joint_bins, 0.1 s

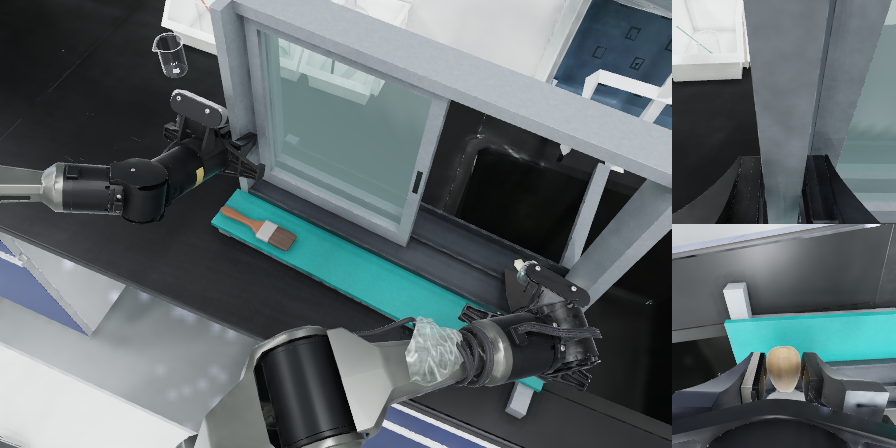R joints -50 108 -85 12 61 -45, 299 -579 119, 29 -1 -96, 14 99 3, 26. L joints -58 130 -106 72 47 -94, 440 -106 169, 91 -9 -41, -10 -100 0, 15. Camera -34 -440 817, 51 18 -84, 39 -92 4

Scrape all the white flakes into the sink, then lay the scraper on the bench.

128 130 127 128 127 128 0 128 128 128 128 128 128 0
